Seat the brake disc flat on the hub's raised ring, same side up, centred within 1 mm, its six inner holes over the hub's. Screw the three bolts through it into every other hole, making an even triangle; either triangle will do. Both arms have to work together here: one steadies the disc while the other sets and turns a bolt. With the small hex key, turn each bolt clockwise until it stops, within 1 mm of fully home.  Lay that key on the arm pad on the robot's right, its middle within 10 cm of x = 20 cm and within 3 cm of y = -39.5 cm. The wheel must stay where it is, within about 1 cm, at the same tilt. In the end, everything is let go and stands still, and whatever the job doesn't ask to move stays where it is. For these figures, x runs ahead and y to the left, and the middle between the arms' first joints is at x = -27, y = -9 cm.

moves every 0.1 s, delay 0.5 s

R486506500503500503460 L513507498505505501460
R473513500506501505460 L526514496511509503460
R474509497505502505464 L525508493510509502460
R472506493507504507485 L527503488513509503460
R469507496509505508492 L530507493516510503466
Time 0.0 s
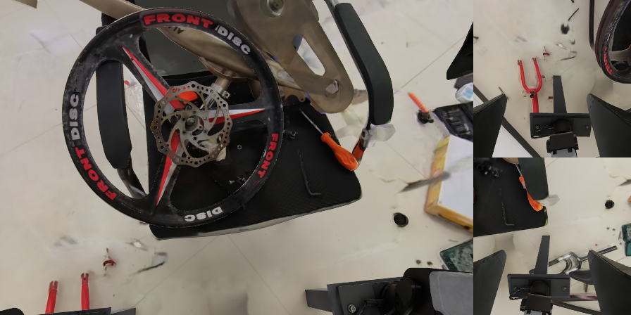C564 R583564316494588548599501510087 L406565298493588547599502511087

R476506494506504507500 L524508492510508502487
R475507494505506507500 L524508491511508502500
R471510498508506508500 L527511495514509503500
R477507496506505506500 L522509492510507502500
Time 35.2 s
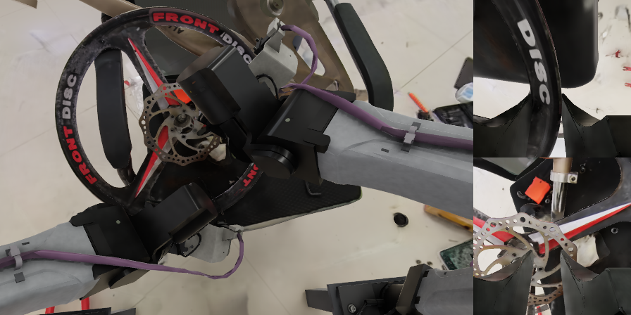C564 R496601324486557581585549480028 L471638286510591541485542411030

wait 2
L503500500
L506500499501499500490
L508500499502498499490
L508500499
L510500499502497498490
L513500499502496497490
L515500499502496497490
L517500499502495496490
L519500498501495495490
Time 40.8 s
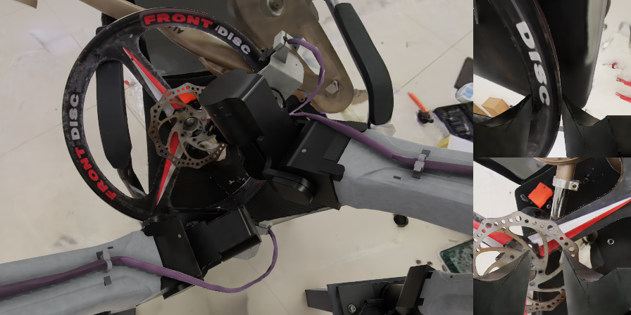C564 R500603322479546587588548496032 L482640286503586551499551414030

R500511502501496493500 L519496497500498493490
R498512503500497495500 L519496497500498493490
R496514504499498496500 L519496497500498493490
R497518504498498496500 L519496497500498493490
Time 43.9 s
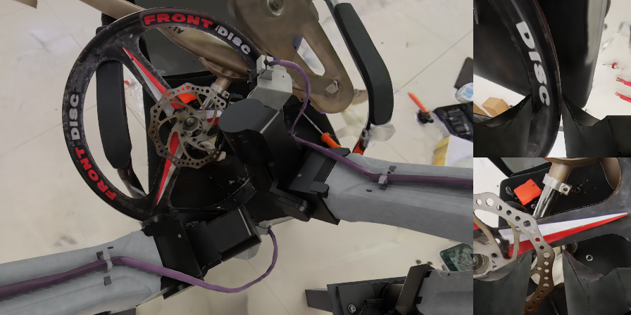C564 R501612324475540588594533512032 L482640286503586551499551414030

R499498500 L519496497500498493490
L519496497500498493490
L519496497500498493490
L519496497500498493490
L519496497500498493490
L519496497500498493490
L519496497500498493490
L519496497500498493490
L519496497500498493490
L519496497500498493490
L519496497500498493490
L519496497500498493490
L519496497500498493490
R498498499 L519496497500498493490
R496497498 L519496497500498493490
R497497498 L519496497500498493490
R498498499 L519496497500498493490
R499500498 L519496497500498493490
L519496497500498493490
L519496497500498493490
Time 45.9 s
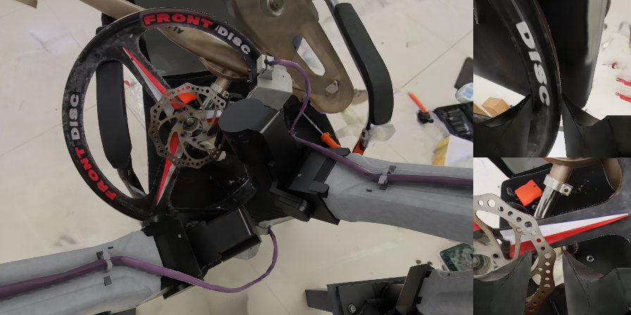C564 R501612324475540588594533512032 L482640286503586551499551414030

L519496497500498493490
L519496497500498493490
L519496497500498493490
L519496497500498493490
L519496497500498493490
R500499500500499500468 L519496497500498493490
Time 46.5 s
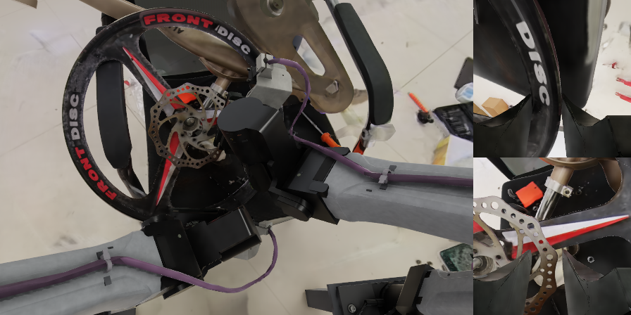C564 R501611324475539589594533512032 L482640286503586551499551414030

R500499500500499500468 L519496497500498493490
R499500500500499500483 L519496497500498493490
R499500500500498500483 L519496497500498493490
R499500500500498500483 L519496497500498493490
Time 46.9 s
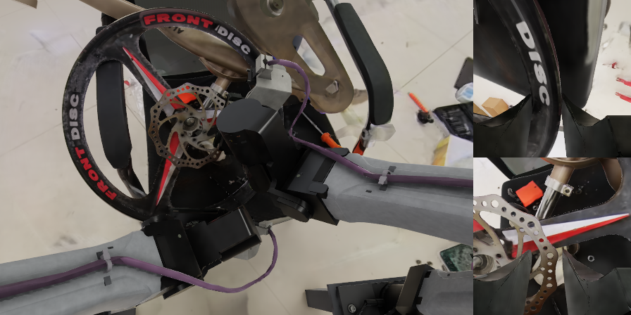C564 R501611324475539589594533511032 L482640286503586551499551414030

L519496497500498493490
L519496497500498493490
L519496497500498493490
L519496497500498493490
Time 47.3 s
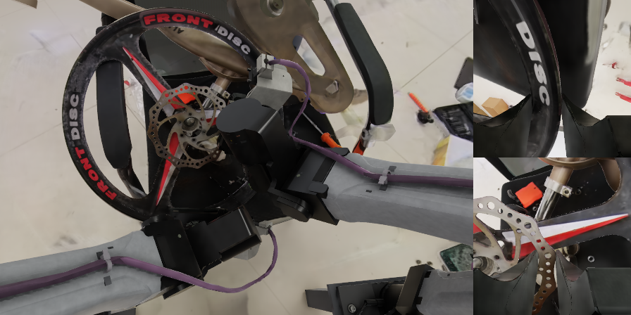C564 R501611324476539589594533511018 L482640286503586551499551414030

L519496497500498493490
R499501498 L519496497500498493490
R499501498 L519496497500498493490
L519496497500498493490
L519496497500498493490
L519496497500498493490
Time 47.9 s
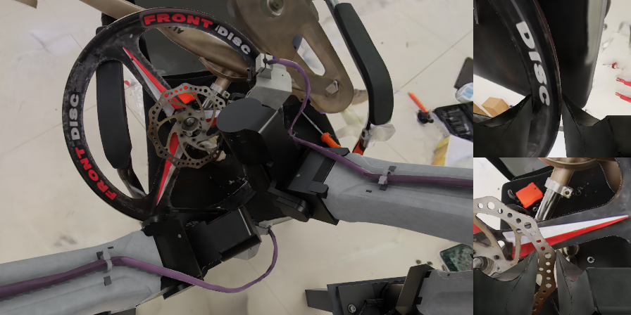C564 R501611324476539589594533512018 L482640286503586551499551414030

L519496497500498493490
L519496497500498493490
L519496497500498493490
L519496497500498493490
L519496497500498493490
L519496497500498493490
L519496497500498493490
L519496497500498493490
L519496497500498493490
L519496497500498493490
L519496497500498493490
L519496497500498493490
L519496497500498493490
L519496497500498493490
L519496497500498493490
R501500500 L519496497500498493490
R500499500 L519496497500498493490
R500498500 L519496497500498492490
R500497500500500501490 L519496497500498493490
R501497498497503501490 L519496497500498493490
R502497495494505502490 L519496497500498493490
R502495498493508503490 L519496497500498493490
R501494502493509503490 L519496497500498493490
R498495504493509503490 L519496497500498493490
R497495507493510503490 L519496497500498493490
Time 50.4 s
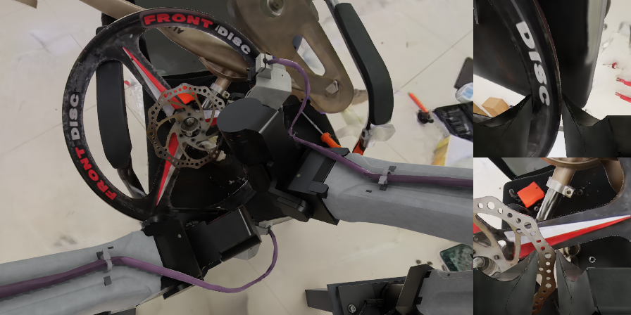C564 R501611324475539588593535511019 L482640286503586551499551414030

R498496508496508502490 L519496497500498492490
R496495510500506503490 L519496497500498493490
R495495510502505502490 L519496497500498493490
R495495510502504501490 L519496497500498493490
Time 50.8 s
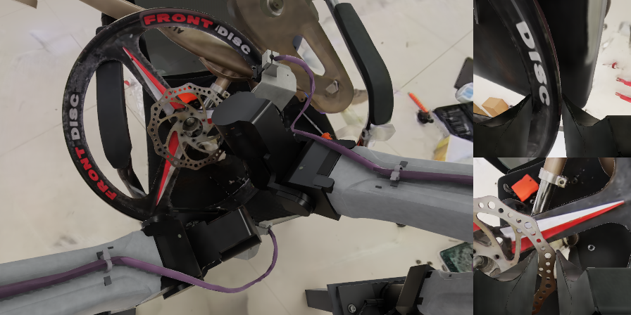C564 R502611322480549585593537501019 L482640286503586551499551414030

R495495510502504501490 L518496496500498493490
R495495510502504501490 L518496496500498493490
R497495508502504500490 L518496496500498493490
R499492507503503501490 L518496496499498493490
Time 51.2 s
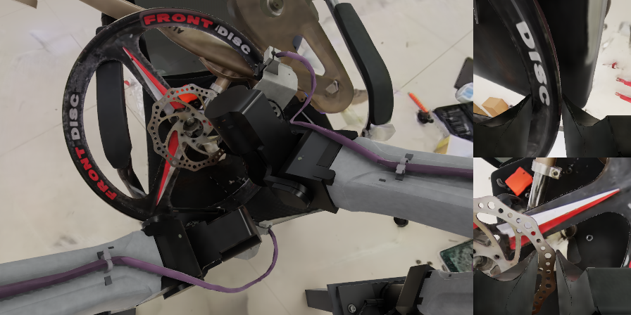C564 R502611321482553583593538496019 L482640286502586551499551414030

R500493506503503501490 L518496496499498492490
R500494504502502501490 L518496496499499492490
R500495503 L518496496499499493490
R499495502 L518496496499499493490
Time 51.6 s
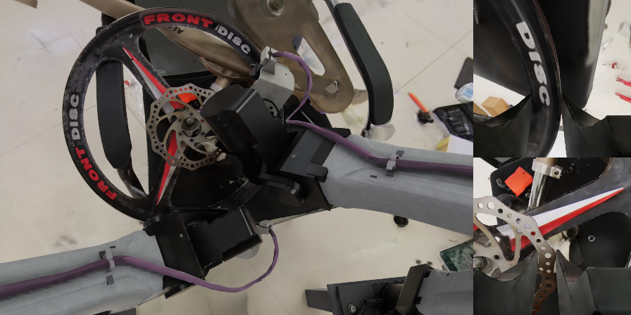C564 R501612322483553583593538495019 L482640286502586551499551414030

R499496501 L518496496500499492490
R499497501 L518496496500499492490
L518496496499499493490
L518496496499499493490
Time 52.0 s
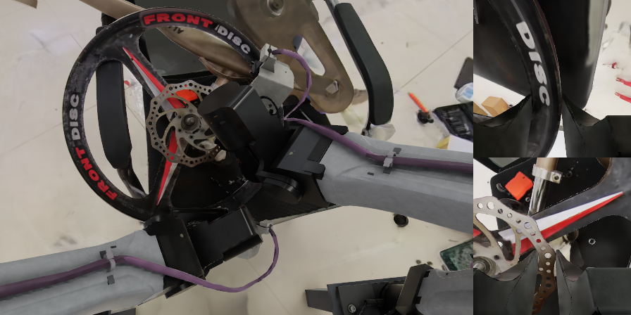C564 R501611323484552584593537494019 L482640286502586551499551414030

L518496496499499492490
L518496496499499492490
L514497497500499494518
L511497497500499495518
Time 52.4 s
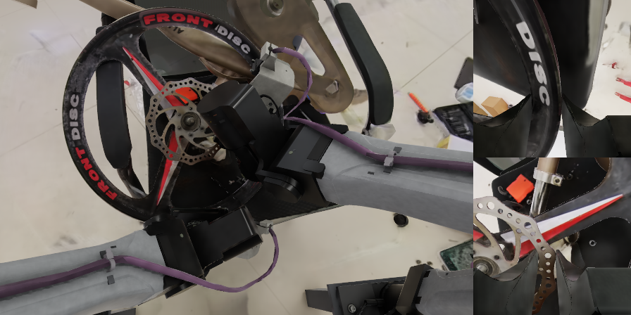C564 R501611324484552584592538494018 L482640286502586551499551414030

L508498498500500497515
L500498502
L496498503501501502500
L493498504501501504500
L494498503501501504500
L494498503501501504500
L495498503502501503500
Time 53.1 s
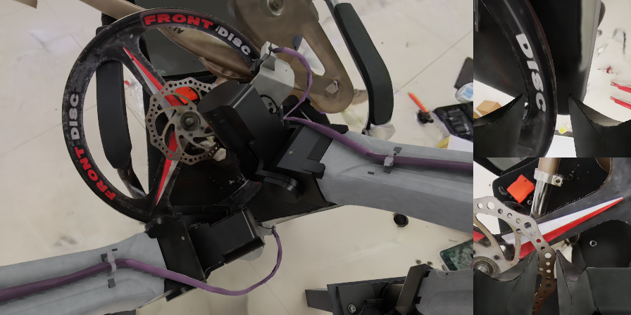C564 R501611324484552584592538494018 L484641285505587550502550413047

L495498503502501503500
L495498503502501503500
L495498503502501503500
L495498503502501503500
L495498503
L496499502
L496499501
L497500501
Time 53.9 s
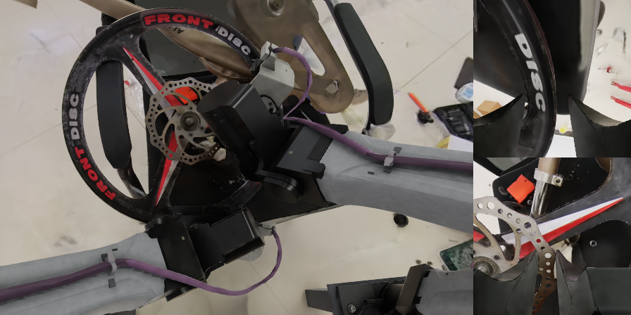C564 R501611324484552584592538494018 L484641285505587550501550413047

L498500500
hold
hold
hold
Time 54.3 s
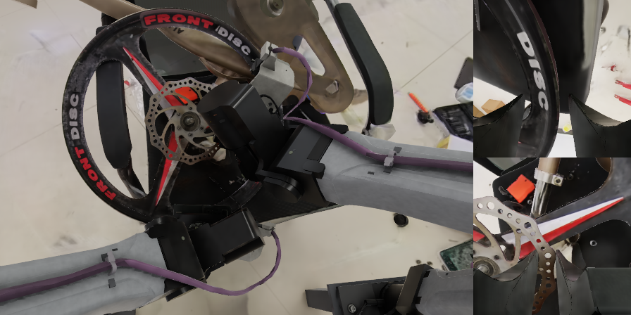C564 R501611324484552584592538494018 L483640285504586551499551414047

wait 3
L504490496
L508479493
L516462486501503494500
L525447482502505486500
L526451492506504478500
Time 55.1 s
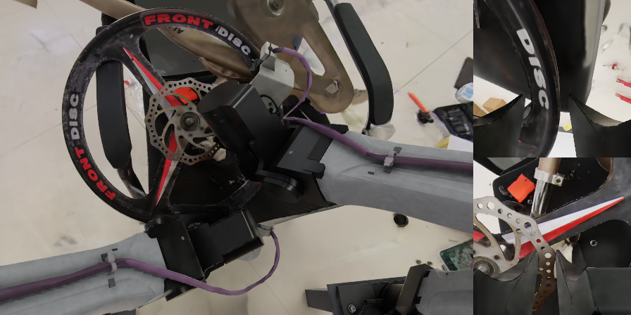C564 R501611323484552584592538494018 L483640285503586551499551414047

L522463503508501474500
L512478507508499475500
L501489506507499479500
L499491509508499480500
